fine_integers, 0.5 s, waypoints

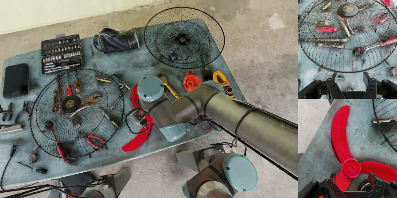R 306 -41 91, 0 0 -100, 86 52 0, 77. L 443 603 120, 1 -43 -90, -100 -4 0, 63. Camera 148 4 757, 33 -8 -94, -25 -97 0
30608,-4053,9070,15454,27325,-15,7750,44268,60311,11980,20159,-19419,4475,6282

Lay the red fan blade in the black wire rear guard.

30631,-4054,3463,15648,27244,-38,7820,44284,60323,11982,20143,-19417,4495,6250
